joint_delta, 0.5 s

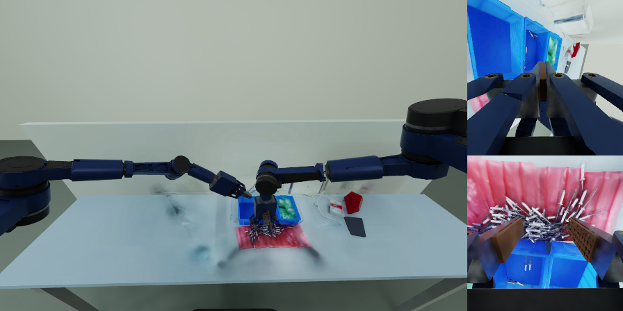R joints -5 75 -77 -90 -73 69, 437 -127 41, -1 -3 -100, -10 99 -3, 57. L joints 11 65 -67 39 -27 152, 518 -64 160, 13 -77 -62, 10 -61 78, 0. Torso joints 30. Base. Camera 18 1 696, 84 0 -54, 0 -100 0

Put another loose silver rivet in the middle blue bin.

R494505506497500536499 B500500500
